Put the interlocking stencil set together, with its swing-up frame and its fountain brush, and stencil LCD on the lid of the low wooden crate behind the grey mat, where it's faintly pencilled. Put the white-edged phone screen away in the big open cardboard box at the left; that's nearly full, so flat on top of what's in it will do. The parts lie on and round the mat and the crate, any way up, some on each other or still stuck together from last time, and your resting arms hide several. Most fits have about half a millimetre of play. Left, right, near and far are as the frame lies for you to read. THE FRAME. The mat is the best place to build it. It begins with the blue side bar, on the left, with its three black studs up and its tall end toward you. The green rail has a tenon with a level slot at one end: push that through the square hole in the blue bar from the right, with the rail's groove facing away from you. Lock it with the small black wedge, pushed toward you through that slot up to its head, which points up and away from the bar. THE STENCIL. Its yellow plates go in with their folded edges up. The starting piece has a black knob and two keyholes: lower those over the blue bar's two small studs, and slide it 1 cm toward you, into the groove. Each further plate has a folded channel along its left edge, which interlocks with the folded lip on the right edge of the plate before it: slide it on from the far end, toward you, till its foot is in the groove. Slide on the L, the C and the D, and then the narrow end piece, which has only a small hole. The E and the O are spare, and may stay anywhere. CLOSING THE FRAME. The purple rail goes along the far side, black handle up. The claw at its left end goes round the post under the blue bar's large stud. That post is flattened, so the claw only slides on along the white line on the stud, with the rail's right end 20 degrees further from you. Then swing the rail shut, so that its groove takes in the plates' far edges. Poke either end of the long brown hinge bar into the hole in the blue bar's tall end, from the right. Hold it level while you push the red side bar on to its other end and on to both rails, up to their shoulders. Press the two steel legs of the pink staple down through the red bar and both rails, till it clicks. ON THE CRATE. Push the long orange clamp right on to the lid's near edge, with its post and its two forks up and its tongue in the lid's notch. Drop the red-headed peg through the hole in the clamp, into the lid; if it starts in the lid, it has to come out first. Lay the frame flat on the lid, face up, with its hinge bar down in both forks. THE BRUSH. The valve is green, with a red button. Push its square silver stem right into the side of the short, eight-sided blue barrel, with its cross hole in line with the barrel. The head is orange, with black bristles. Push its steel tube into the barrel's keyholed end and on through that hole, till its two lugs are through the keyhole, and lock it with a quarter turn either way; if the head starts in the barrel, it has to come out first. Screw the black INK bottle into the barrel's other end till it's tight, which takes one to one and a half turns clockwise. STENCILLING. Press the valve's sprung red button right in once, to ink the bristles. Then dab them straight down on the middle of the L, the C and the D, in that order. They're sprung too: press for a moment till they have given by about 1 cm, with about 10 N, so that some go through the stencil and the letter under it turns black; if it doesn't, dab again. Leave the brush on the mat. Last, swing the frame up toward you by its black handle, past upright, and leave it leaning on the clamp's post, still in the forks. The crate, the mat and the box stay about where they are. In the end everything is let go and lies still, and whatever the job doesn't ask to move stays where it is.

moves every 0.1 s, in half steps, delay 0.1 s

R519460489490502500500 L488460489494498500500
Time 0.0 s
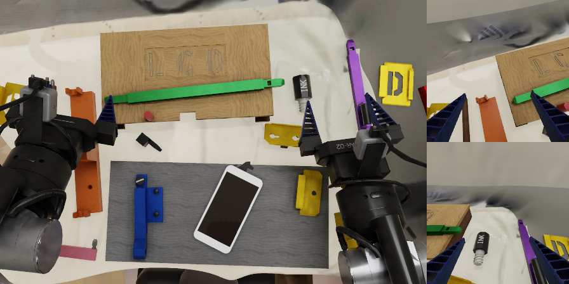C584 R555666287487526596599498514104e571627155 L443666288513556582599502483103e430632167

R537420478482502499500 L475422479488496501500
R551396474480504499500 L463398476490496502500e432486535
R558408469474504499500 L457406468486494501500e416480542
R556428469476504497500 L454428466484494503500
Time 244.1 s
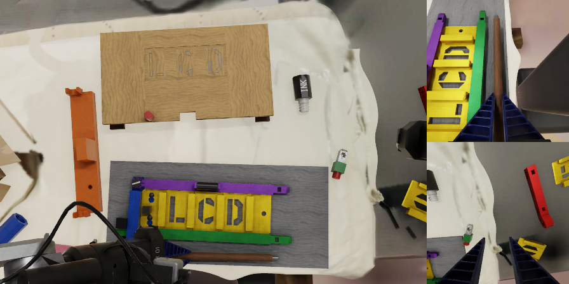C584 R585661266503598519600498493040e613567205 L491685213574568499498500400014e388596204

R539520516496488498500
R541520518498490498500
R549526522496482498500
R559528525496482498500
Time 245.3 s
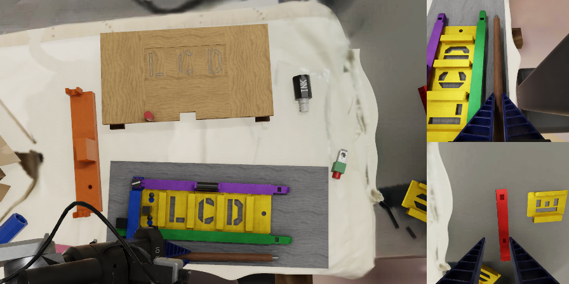C584 R608672277502599515598495521040e608575211 L491685213574568499498500400014e388596204

R512508505
R510508504498496500500
R508506506
R506502504
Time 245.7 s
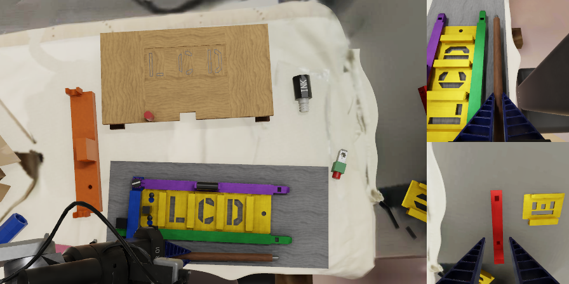C584 R611673279502599515597495525040e608576212 L491685213574568499498500400014e388596204

hold
hold
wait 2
R496522502500498502500
R496536504
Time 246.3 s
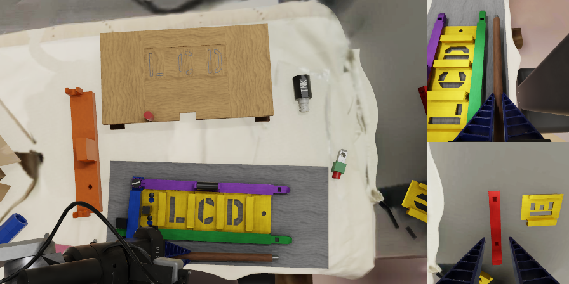C584 R612674279501599515597495525040e607577213 L491685213574568499498500400014e388596204

R498536502500498502500
R502528502
R502526500
R502522500
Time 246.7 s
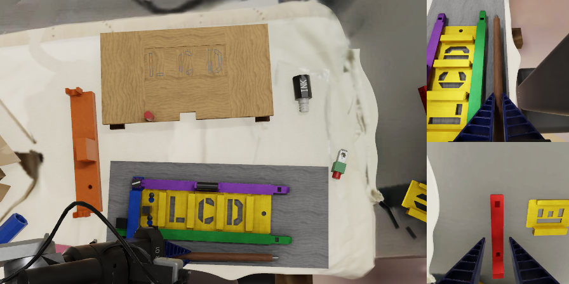C584 R611680280500599515596496527040e604581215 L491685213574568499498500400014e388596204

R504518498
R502516500
R502518500
R502512498
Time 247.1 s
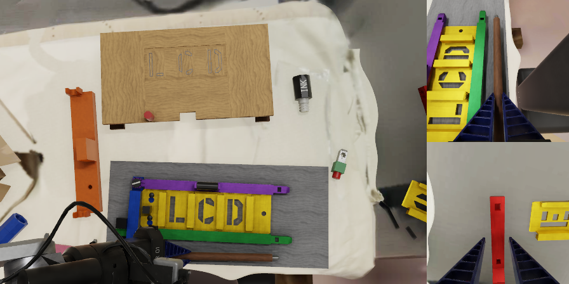C584 R611684280500599515596496527040e603583216 L491685213574568499498500400014e388596204

R504510498
R502512500
R502510498498500500460
R502504498498500500460
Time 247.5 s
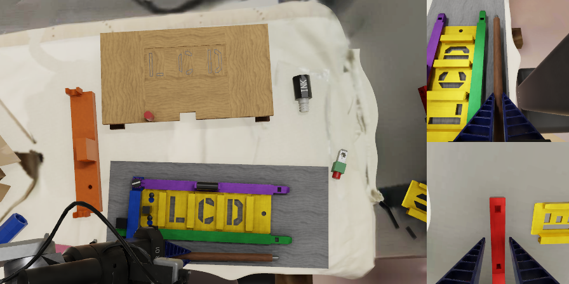C584 R611686280500599514596497527025e601585216 L491685213574568499498500400014e388596204

R502500500500502500475
R500500500500500500480
R500500500500500500480
R500500500500500500480
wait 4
R500468500
R500436498
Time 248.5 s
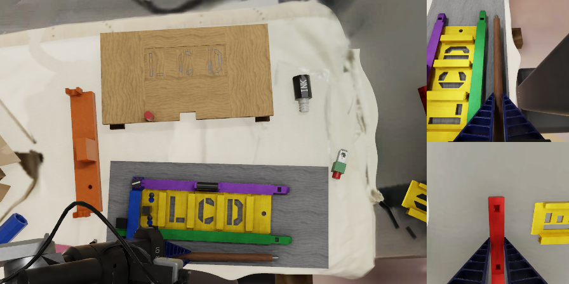C584 R611685280500599514596497526021e602584216 L491685213574568499498500400014e388596204

R477446487502502500490
R447476469502504500490
R436492457500502500490
R440494457500504500490
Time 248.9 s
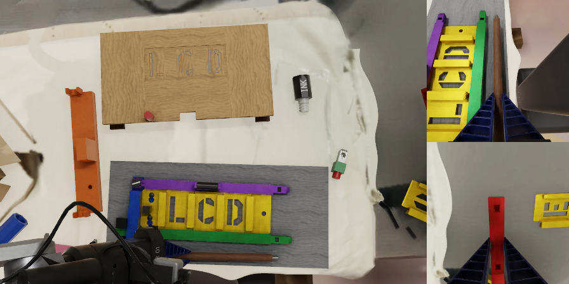C584 R604676275501599515598496522021e608577211 L491685213574568499498500400014e388596204

R440498457500504500490
R438502455500504500490
R461502470
R461500472500502500490
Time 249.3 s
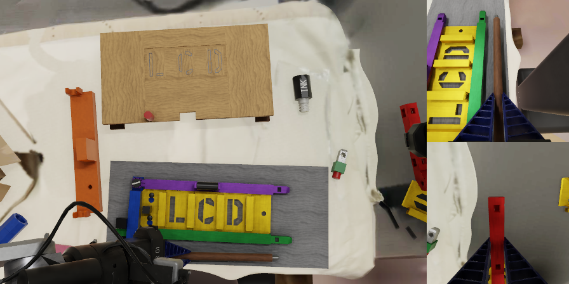C584 R594676268501599515598496518021e611574207 L491685213574568499498500400014e388596204

R454498466502506498490
R436500455500504500490
R461502468
R463500470500502500490e502512490
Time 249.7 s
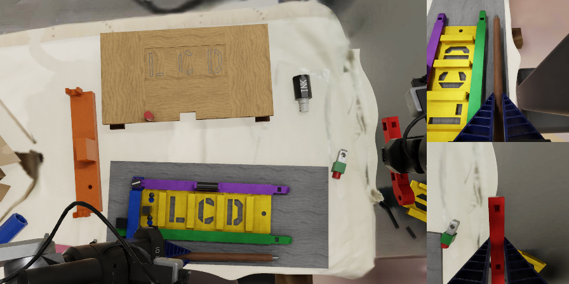C584 R584676261502599516599496514021e612574206 L491685213574568499498500400014e388596204

R454500462500506500490e502516490
R434502455500506502490
R459500474
R459500472500502502490
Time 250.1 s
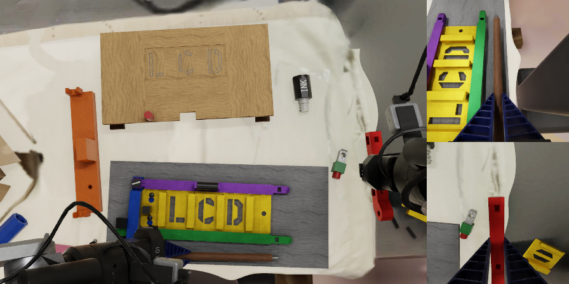C584 R575676255503599516599495509021e612577205 L491685213574568499498500400014e388596204

R452500464500506500490
R436502453500504500490
R459500470
R459502470500502500490
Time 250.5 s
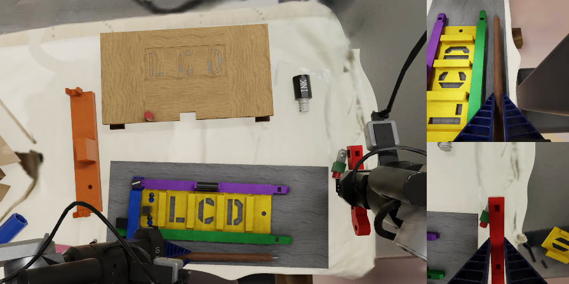C584 R565676248504599516600495505021e610580206 L491685213574568499498500400014e388596204

R452502464500506500490
R434502453500504502490
R463500472
R461502470500502502490
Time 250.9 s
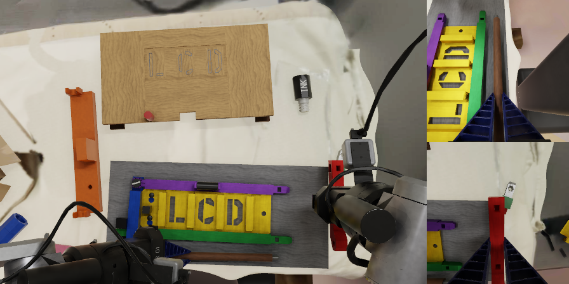C584 R555676240504599516600495502021e607585208 L491685213574568499498500400014e388596204

R457504468500506500490
R450504464500504500490
R463502472
R475502481
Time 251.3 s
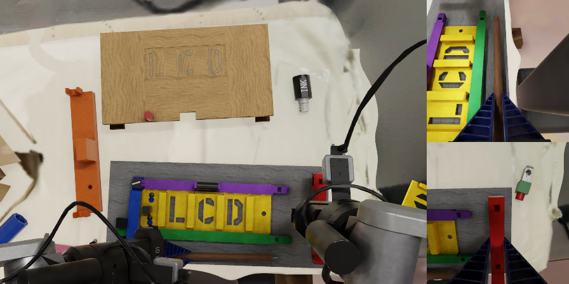C584 R548677235506598517600495498021e604590210 L491685213574568499498500400014e388596204

R486510489
R492518494500502500490
R494520494e494522490
R494518496e494520490
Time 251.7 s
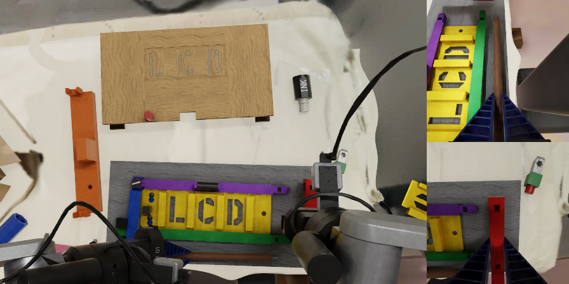C584 R545679233506598517600495497021e601594211 L491685213574568499498500400014e388596204

R496514496
R496514496
R496514496
R496514496
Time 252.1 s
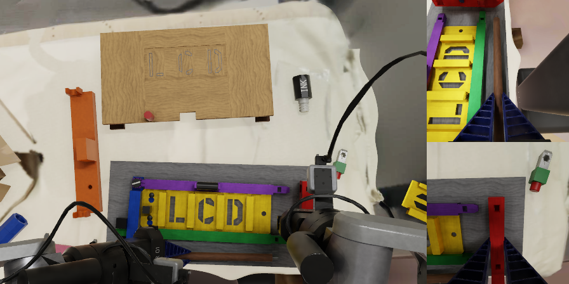C584 R544682232506598517600495497021e600596209 L491685213574568499498500400014e388596204

R496508498
hold
hold
hold
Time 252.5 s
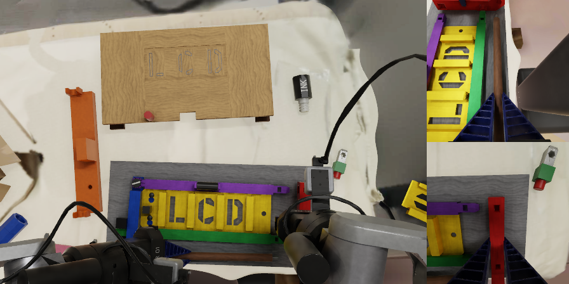C584 R543683232506598517600495497021e600598209 L491685213574568499498500400014e388596204

hold
R496504500496502500490 L500498498500504498490
R494510500492502500490 L500498496500506496490
R494506504
R492502504
R486500503
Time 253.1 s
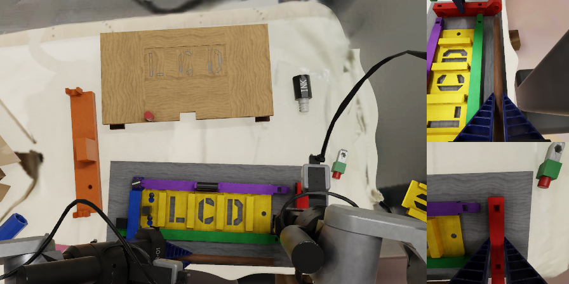C584 R542685232506599513600494496021e598598210 L492685212575566497496500400014e389595206

R488500501
R490500502
R488500501
R488500501
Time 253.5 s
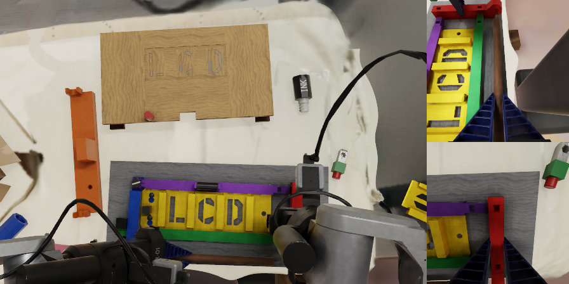C584 R540685232506599513600495496021e596600211 L491685212575566497496500400014e389595207

R490500502
R488500503
R488500501
R496500502
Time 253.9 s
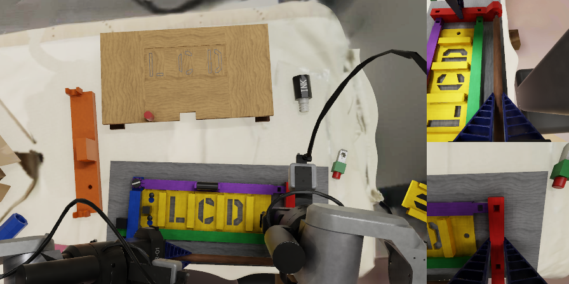C584 R537685232506599513600495496021e594601213 L491685212575566497496500400014e389595207

hold
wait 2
R496500502
R490502502498500500490
R484502501
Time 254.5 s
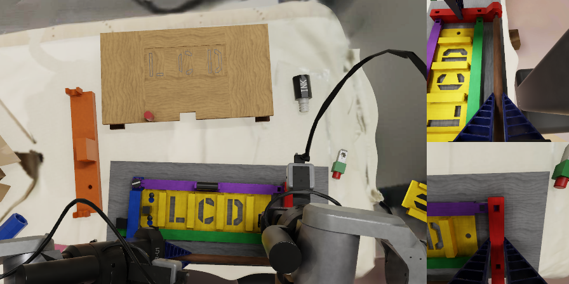C584 R536685232506599513600494496021e593602213 L491685212575566497496500400014e389595207

R482500501
R482500499
R486500501
R490500502
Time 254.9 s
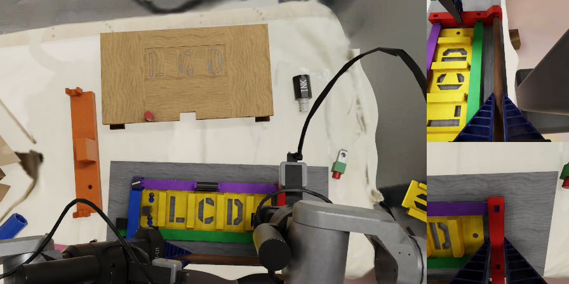C584 R533685232506599512600495496021e591603214 L491685212575566497496500400014e389595207

R494500500 L500498500500500500508
R494500500
R492500500e495490512
R492500500e495490514
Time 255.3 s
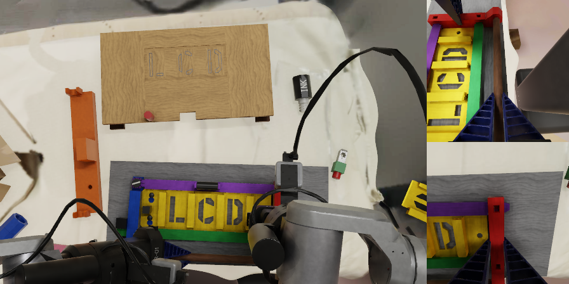C584 R532685232506599512600495496021e589603215 L491685212575567497496500400014e389594207

R494498502
R492498500
R492500500
R492500500
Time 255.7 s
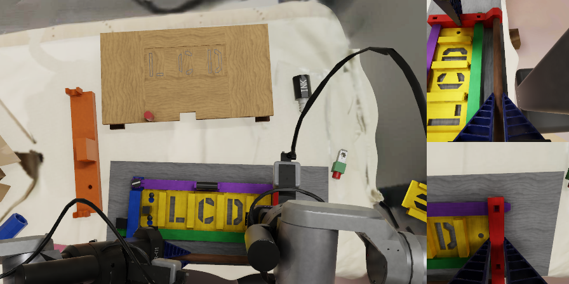C584 R532685232507599512600494496021e589602217 L491685212575567497496500400014e389594207

R494500500
R494498500
R492498500
R494500500
R494500500
R494500500
R494500500500500502514
R494500500500500502512
R494500500500500502509
hold
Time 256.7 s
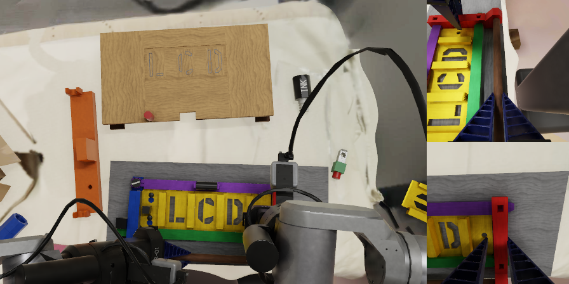C584 R530685232505599512600495496032e588602217 L491685212575567497496500400014e389594207

hold
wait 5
R500470496 L500500500500500500514
R500440494 L500500500500500500512
R494452500 L498502498500500502507
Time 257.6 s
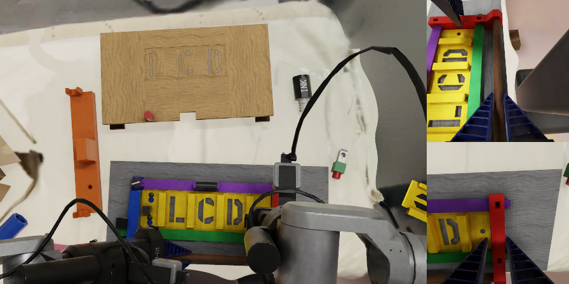C584 R531679231506599512600494496032e590600217 L491685212575566497496500400025e388593207

R525460521504504502500 L470480501
R558452537504510502500e554436497 L444458499
R566456547506510502500e556432493 L430470505501500512519
R554468543506506502500 L434488501503502522519
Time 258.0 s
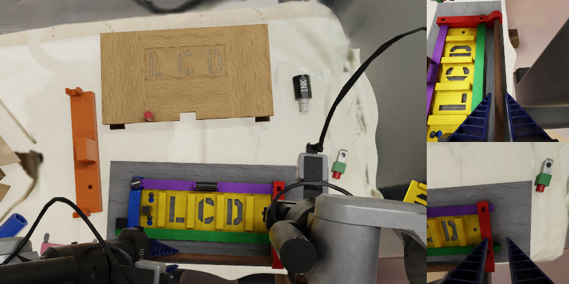C584 R538672236506599513599495491032e596592217 L484680213573568497496500400029e385586207

R550474536504506502500 L436494501503502522511
R552474537504508502500 L436496501503502522500
R554476539504510500500 L434500503503502526500
R554476539504508500500 L438500503503502526500
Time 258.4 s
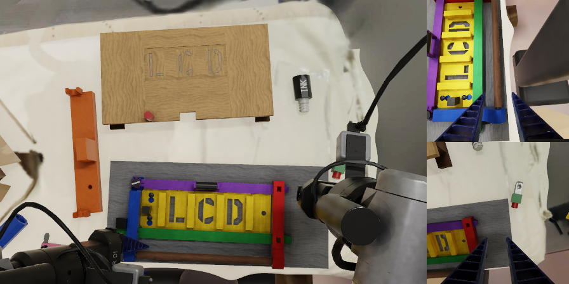C584 R550666244505599516599497486032e604583213 L470679213561579497495501400044e381578203

R552476537504508502500 L440500503503502524500
R556476539504508502500 L436500505503502524500
R556476539504508502500 L436500505503504526500
R556474539504510502500 L436500505503504526500
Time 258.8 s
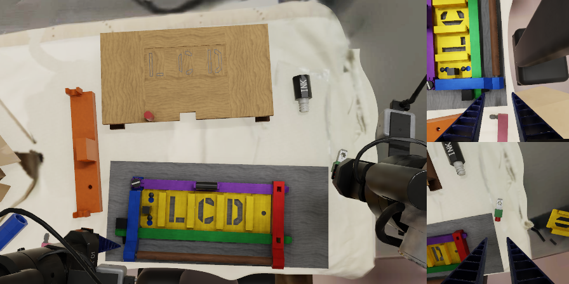C584 R562660252505598518598499479032e610574208 L455679213543590498492501400044e379572201

R556474539504510500500 L438498505503502524500
R554476539504508500500 L436500505503502526500
R531486522 L432502505503502528500
R510496508 L432502505503502526500
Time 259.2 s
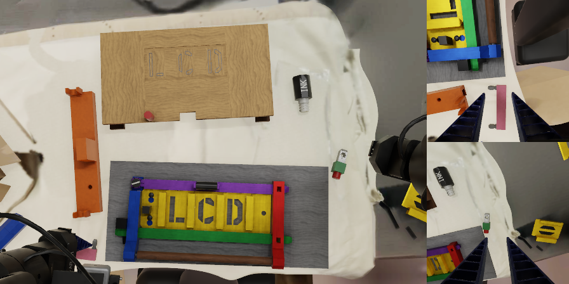C584 R571656258506598520597500474032e613569205 L444679213528596498490501400044e378569201

L440502505501502522500
L466502502501502514500
L472502503501502512500
L468504500499500512500
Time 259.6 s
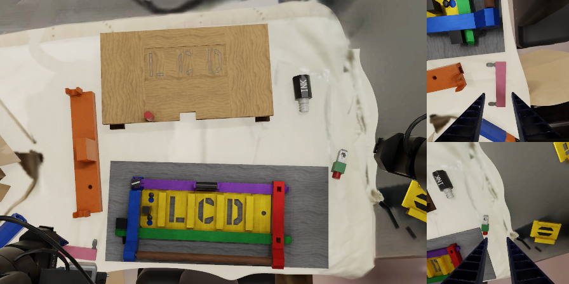C584 R572655259506598520597500474032e613569205 L433680214514599499489501401044e378567201

L468504502501500512500
L472504503502502510500
L478504499500502508500
L480504499500500508500
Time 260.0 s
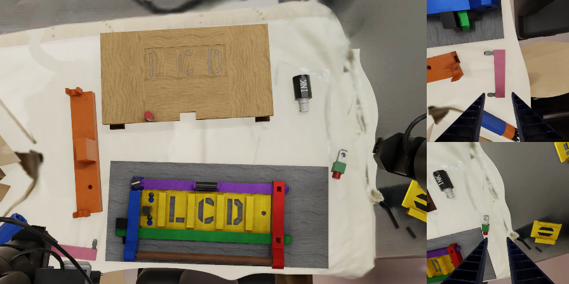C584 R572655259505598520597500474032e613569205 L429681214508600499488500401044e378567201

L482502501500500508500
L482502501500500508500
L482502501502500508500
L486502501
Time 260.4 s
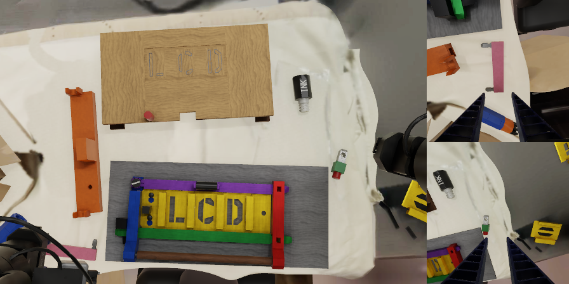C584 R572655259505598520597500474032e613569205 L426681215503600499488500401044e378568201

L492502498
L494502498
L496500498
L496500500
L496500500
L496500500
L496500500
hold
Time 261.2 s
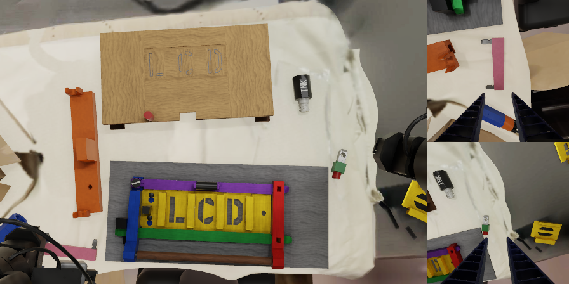C584 R572656259505598520597500474032e613569205 L425681215502600500488500401044e378568201

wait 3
L500520498
L502536498
L504534494
L502528496
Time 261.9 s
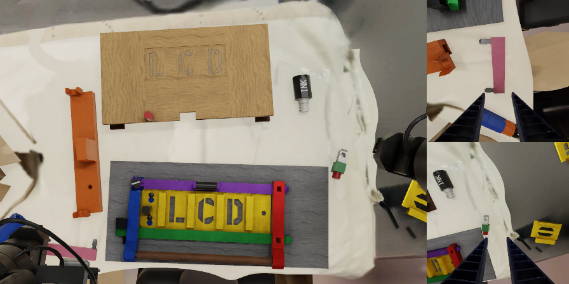C584 R572656259505598520597500474032e613569205 L424685215501600500488500401044e379571202

L502524498
L502522498
L502518498
L504516496
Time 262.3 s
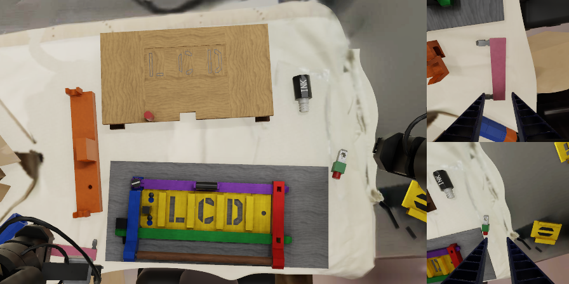C584 R572656259505598520597500474032e613569205 L424690215501600500488500401044e380575203

L504516498
L502510498
L502508498
L504510498
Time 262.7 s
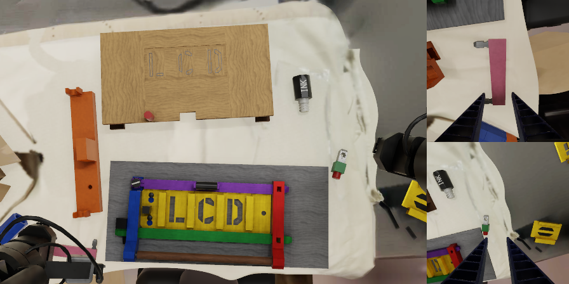C584 R572656259505598520597500474032e613569205 L424692215501600500488500401044e380577203

L504508498500500498460
L502504498500500498460
L500502498500500500471
L500500500500500500480
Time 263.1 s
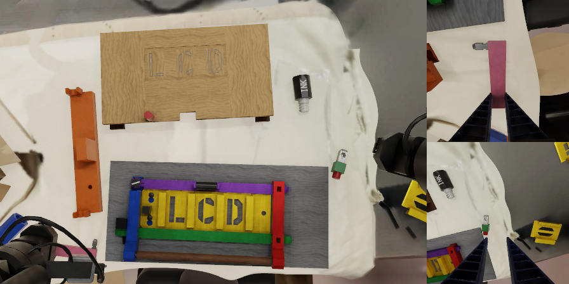C584 R572656259505598520597500474032e613569205 L425694214502600500488500401021e380577203

L500500500500500500480
L500500498500500500480
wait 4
R470496497504496504494 L500478500
R440492495506490508494 L500456500
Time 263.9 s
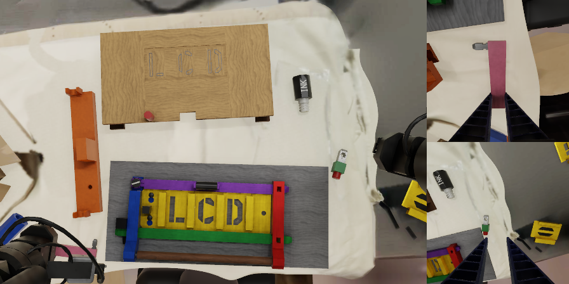C584 R571655259505598521597500474031e613569205 L425693214502600500488500401021e380576203

R426490492504486510500 L504448506
R428488497506488508500 L515442513502494492490
R428488497508488508500 L525434519503486486490
R430488495506486508500 L529434523505486486490
